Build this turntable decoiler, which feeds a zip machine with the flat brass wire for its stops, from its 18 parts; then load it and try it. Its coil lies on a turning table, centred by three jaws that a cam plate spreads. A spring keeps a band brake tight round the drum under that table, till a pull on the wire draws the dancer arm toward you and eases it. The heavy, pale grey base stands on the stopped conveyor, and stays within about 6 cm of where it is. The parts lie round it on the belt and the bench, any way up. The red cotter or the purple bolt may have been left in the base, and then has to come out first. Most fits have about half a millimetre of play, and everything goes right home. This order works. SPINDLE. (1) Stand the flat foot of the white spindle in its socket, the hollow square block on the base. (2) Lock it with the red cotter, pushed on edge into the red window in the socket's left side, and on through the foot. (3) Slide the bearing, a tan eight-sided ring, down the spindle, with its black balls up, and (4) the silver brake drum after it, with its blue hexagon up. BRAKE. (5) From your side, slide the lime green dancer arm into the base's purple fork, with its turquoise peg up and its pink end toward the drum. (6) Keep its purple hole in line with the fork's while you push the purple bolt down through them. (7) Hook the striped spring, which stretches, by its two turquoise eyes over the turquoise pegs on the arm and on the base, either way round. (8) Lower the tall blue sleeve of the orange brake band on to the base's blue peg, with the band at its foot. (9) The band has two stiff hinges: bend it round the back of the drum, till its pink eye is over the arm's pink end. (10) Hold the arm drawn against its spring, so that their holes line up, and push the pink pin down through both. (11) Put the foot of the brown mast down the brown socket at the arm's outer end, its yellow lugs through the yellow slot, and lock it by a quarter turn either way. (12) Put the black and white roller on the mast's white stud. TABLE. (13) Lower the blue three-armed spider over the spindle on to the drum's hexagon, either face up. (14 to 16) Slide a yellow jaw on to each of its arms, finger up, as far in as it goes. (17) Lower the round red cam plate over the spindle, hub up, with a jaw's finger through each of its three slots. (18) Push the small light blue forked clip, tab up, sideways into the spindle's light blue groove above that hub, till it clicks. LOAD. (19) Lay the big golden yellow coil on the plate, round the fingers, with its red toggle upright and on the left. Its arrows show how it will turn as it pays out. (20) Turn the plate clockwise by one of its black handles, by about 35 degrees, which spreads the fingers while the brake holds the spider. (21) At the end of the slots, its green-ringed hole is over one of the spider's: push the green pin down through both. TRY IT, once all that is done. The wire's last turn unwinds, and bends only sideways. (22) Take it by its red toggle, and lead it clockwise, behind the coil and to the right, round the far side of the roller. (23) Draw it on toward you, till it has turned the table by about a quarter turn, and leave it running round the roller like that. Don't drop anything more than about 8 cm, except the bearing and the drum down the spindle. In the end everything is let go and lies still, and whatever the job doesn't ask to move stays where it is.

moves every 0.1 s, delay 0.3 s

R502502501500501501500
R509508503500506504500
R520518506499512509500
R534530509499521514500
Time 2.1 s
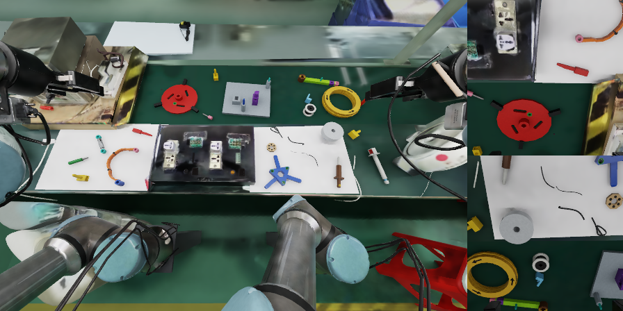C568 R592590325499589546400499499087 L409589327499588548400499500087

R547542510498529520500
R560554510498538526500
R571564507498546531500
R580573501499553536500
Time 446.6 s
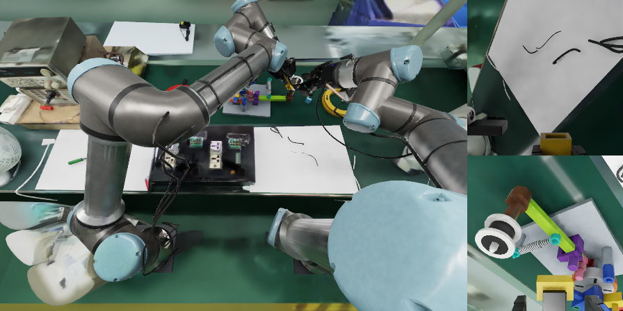C568 R561630377457571555437520425050 L558639382564567462456572554025

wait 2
R513499500
R537499500
R549499499
R543499500
R531500500
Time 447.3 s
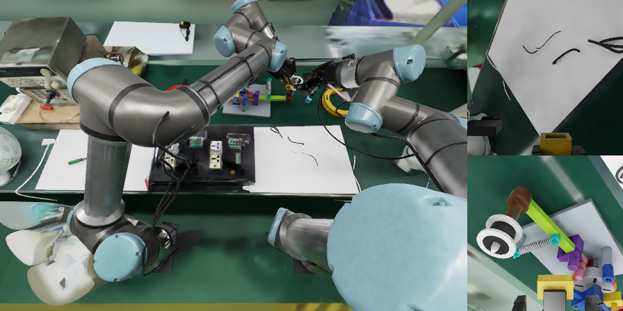C568 R562629376456571555437520425050 L558639382563567462456572554025

R518500500
R509501500
R504501500
hold
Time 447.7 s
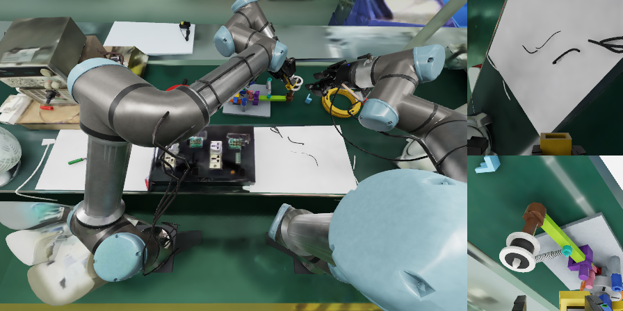C568 R572629376457571555437520425050 L558639382563567462456572554025

hold
hold
hold
hold
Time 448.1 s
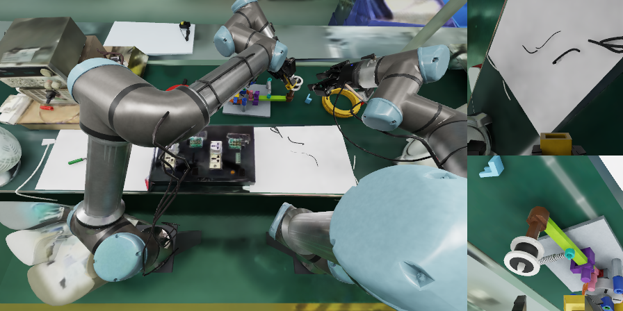C568 R574629376457571555437520425050 L558639382563567462456572554025

hold
R502503504
R512514514497498500500
R526530527494496500500
R542550541491493500500
R555572551489491501500
R563591555487489501500
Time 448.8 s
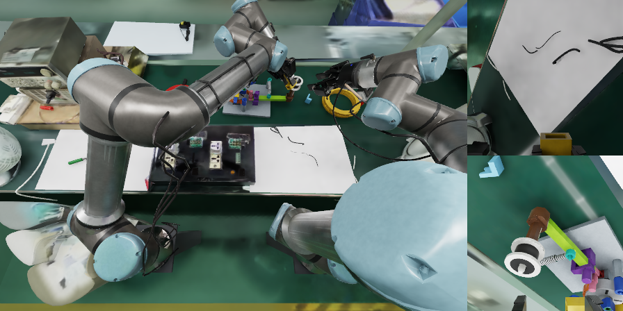C568 R574630378456572554438519424050 L558639382563567462456572554025

R551576543490491501500
R550585540489491502500
R546588535490491503500
R543587530490491503500
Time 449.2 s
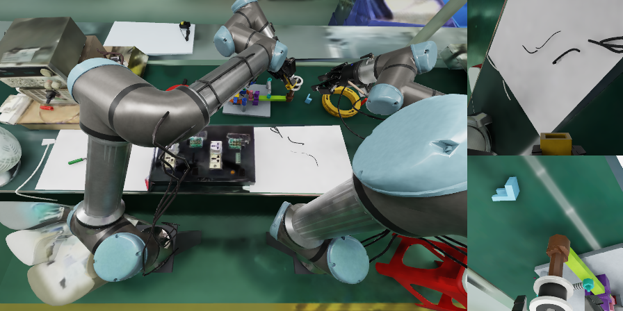C568 R586645389453576545443512419050 L558639382563567462456572554025

R535574523492493503500
R524552514495495502500
R515532508497497501500
R508517503
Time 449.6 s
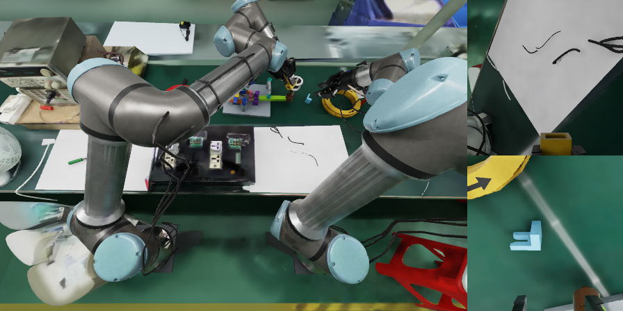C568 R597665398448578534449504414050 L558639382564567462456572554025

R505508501
R503504500
R502502500
hold
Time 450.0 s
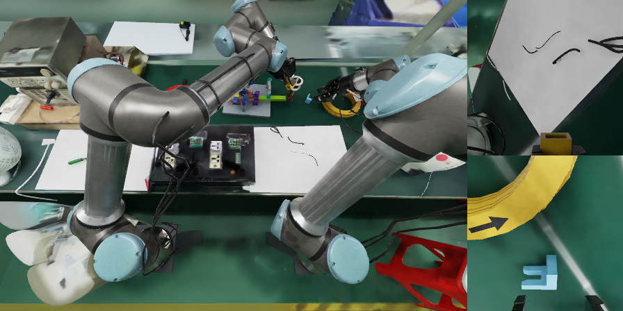C568 R601675401446579530452501412050 L558639382563567462456572554025

hold
hold
hold
hold
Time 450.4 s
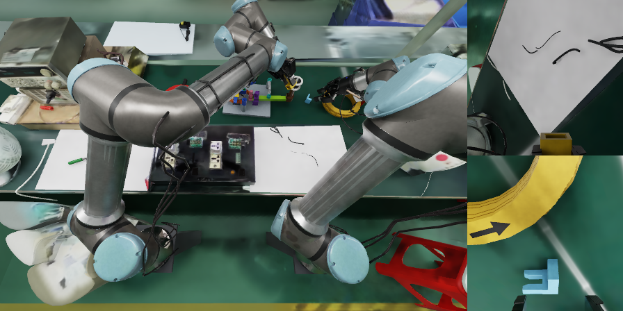C568 R601676401446579530452501412050 L558639382564567462456572555025

L499503502502500501490
L497511508505501504490
L493522517510503509490
L488535527516506515490
L481547537520510521490
L473554546524513526490
L465555553527516530490
L458552557528518533490
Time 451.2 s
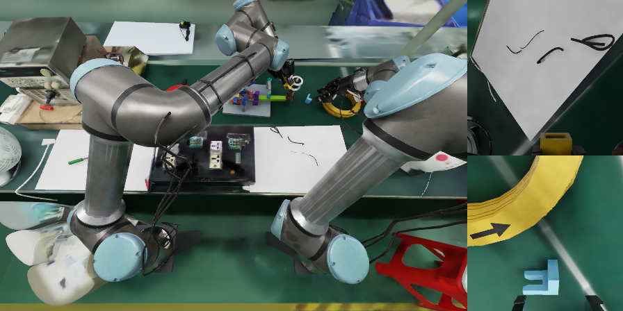C568 R601676401446579530452501412050 L557642386558574467453564561025

L453545558527520534490
L452536557525520534490
L454527552522519531490
L460519544518517527490
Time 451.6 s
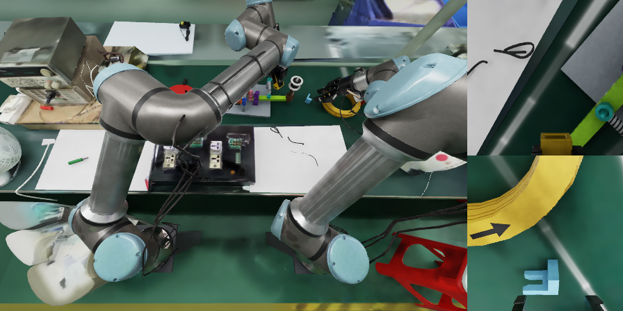C568 R601676401446579530452500412050 L549655398535591479450537578025

L470512533513513520490
L480508521508509514490
L488505512504505508490
L494504506502502504490
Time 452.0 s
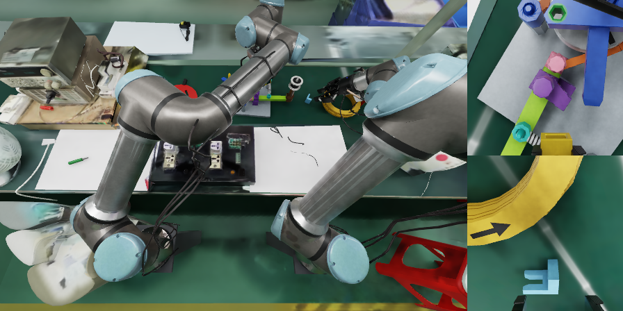C568 R601676401446579530452501412050 L538662410508600494457509590025

L497504502
L499504501
L500504500
L500504500
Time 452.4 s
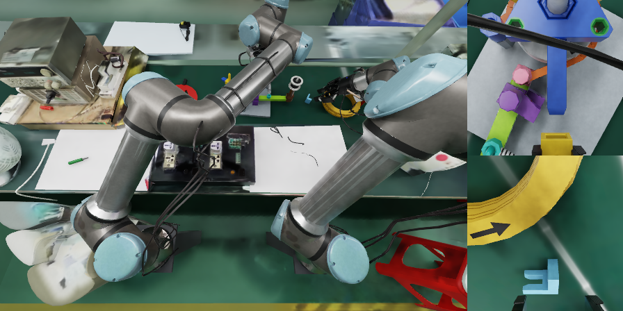C568 R601676401446579530452501412050 L534662414499600499461500592025

L500503499
L500503499
hold
hold
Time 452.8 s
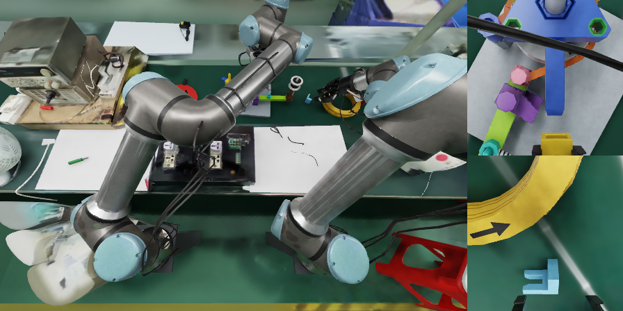C568 R601676401446579530452501412050 L534663415499600500461500592025

hold
hold
hold
hold
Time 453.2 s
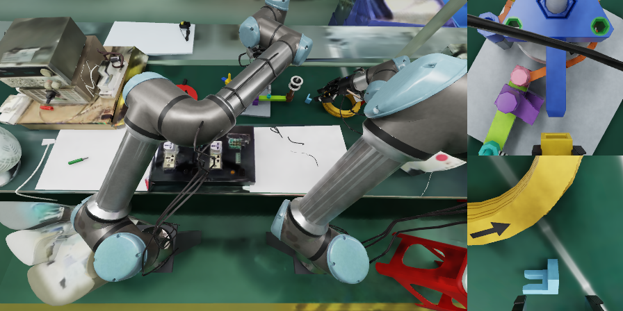C568 R601676401446579530452501412050 L534664414499600499461500592025

L499498500
L498499500
L497499499
L496499499
L496498499
L495498499
L496498499
L496498499
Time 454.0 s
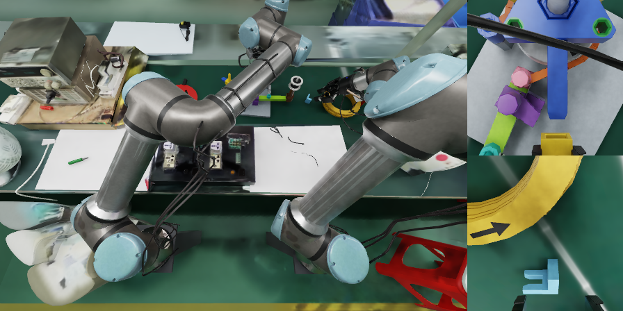C568 R601676401446579530452501412050 L534664414499600499461500592025

L496498500
L496498500
L496497500
L495497499
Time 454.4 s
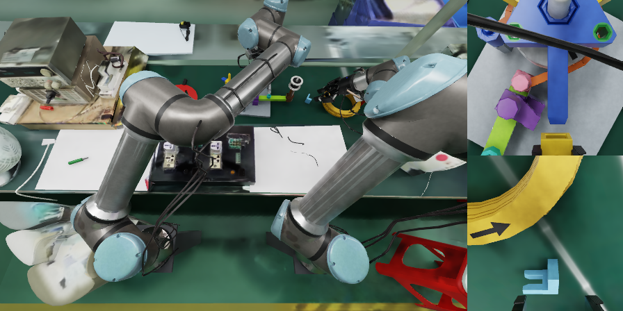C568 R601676401446579530452501412050 L533664413499600499461500592025

L495497499
L496497499
L497498500
L498498500
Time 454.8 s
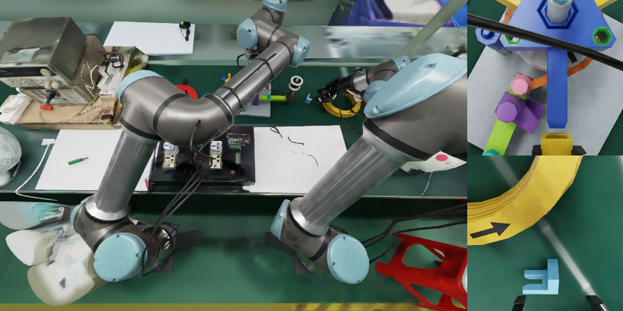C568 R601676401446579530452501412050 L532664413499600499461500592025

L499498501
L499498501
hold
hold
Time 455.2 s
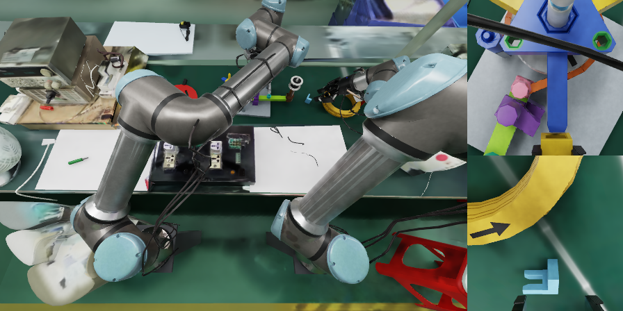C568 R601676401446579530452501412050 L531664413499600499461500592025

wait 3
L500500499
L499500499
L498500498
L497500498
L496501498
L496501498
L496501498
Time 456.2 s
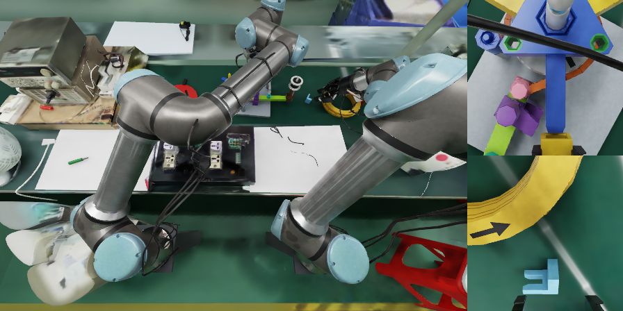C568 R601676401446579530452501412050 L531664413499600500461500592025

L496501498
L496501498
L496501498
L496501499
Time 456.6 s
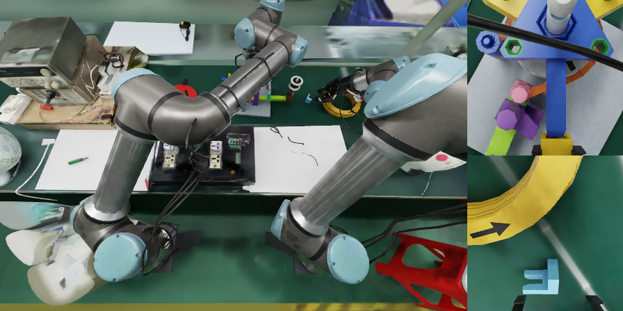C568 R601676401446579530452501412050 L530663413499600500461500592025

L496501499
L497501499
L497501499
L498501499
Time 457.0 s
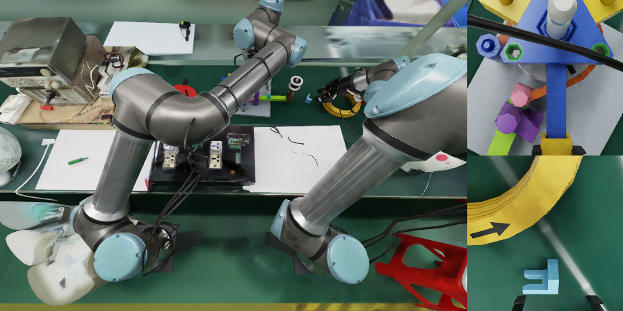C568 R601676401446579530452501412050 L529663412499600500461500592025

L499501499
hold
hold
hold
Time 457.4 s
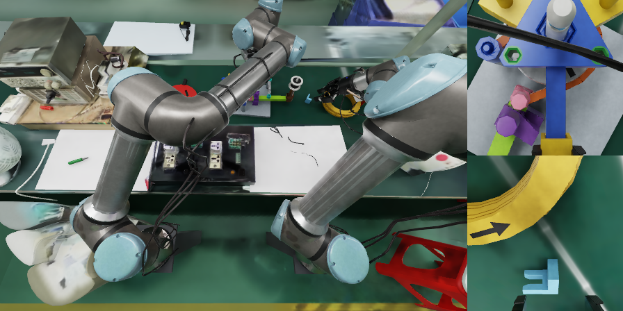C568 R601676401446579530452501412050 L529663412499600500461500592025

L496501498
L493501497
L489501496
L486500495
L485500494
L485500494
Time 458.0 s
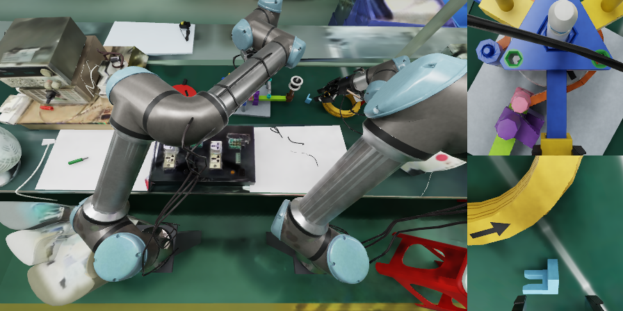C568 R601676401446579530452501412050 L528664412499600499461500592025

L488500495
L488500496
L489500496
L489500496
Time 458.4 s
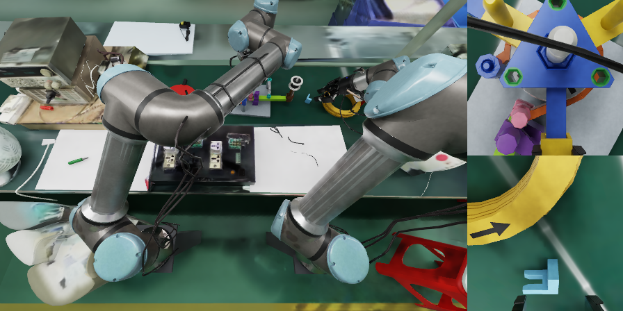C568 R601676401446579530452501412050 L525664410499600499461500592025

L492500497
L492500497
L493500497
L493500497
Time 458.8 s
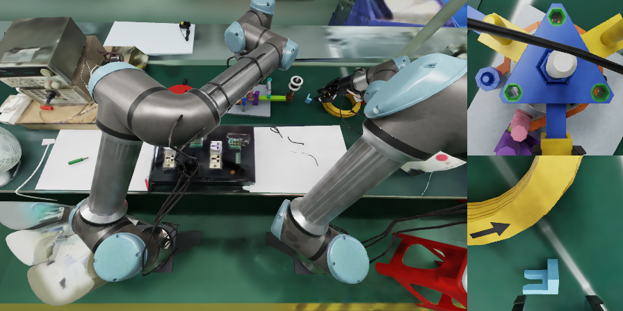C568 R601676401446579530452501412050 L522664409499600499461500592025

L493500497
L494500498
L494500498
L495500498
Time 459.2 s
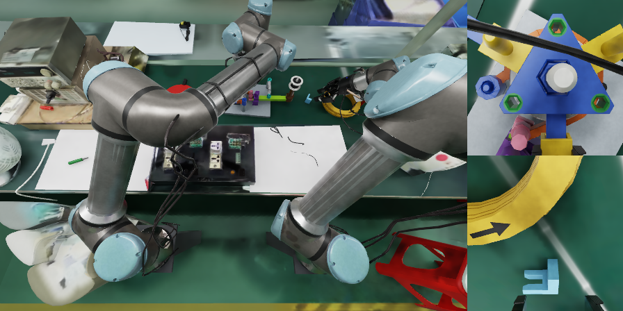C568 R601676401446579530452501412050 L520664408499600499461500592025

L495500498
L495500498
L495500499
L495500499
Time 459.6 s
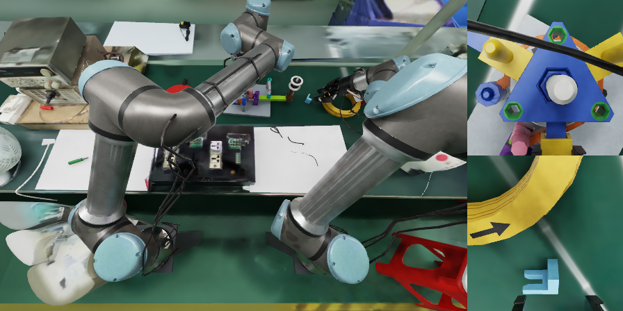C568 R601676401446579530452501412050 L519664408499600499461500592025

L496500499
L496500499
L497500499
L496500499
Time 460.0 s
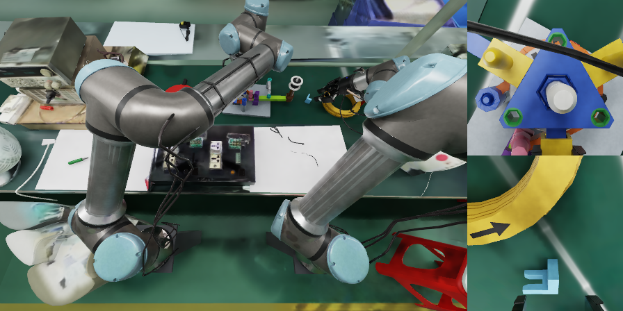C568 R601676401446579530452501412050 L518664407499600499461500592025

L496500499
L496500498
L496500498
L496500498
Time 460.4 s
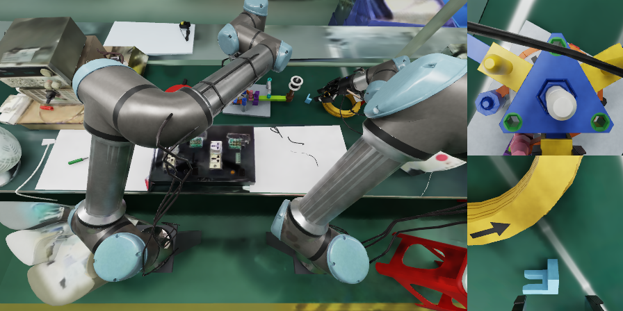C568 R601676401446579530452501412050 L517664407499600499461500592025

L497500499
L498500499
hold
hold
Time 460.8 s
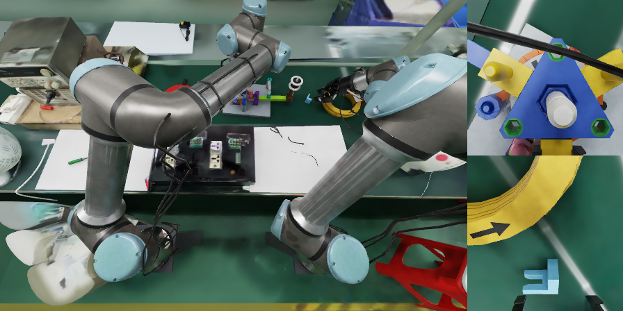C568 R601676401446579530452501412050 L516664407499600499461500592026

hold
L500500500500500500514
L500500500500500500506
L500500500500500500506
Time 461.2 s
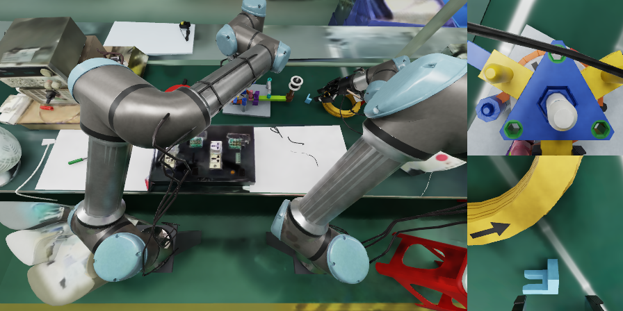C568 R601676401446579530452501412050 L515664406499600499461500592026

L500500500500500500506
L500500500500500500506
hold
hold
